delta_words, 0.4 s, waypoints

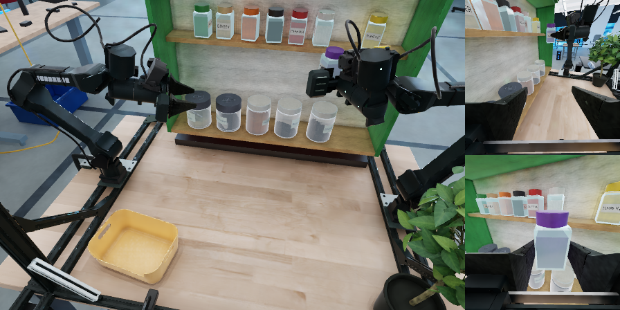R 259 307 683, -19 4 98, 98 -1 19, 44. L -107 384 666, 96 24 17, 17 1 -99, 74. Camera 717, 1 66 75, 100 -1 0

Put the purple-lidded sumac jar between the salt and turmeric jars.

R right 47 up 62 away 49 cw 14 close 19 L left 8 up 4 away 7 ccw 2 tipright 3 open 1
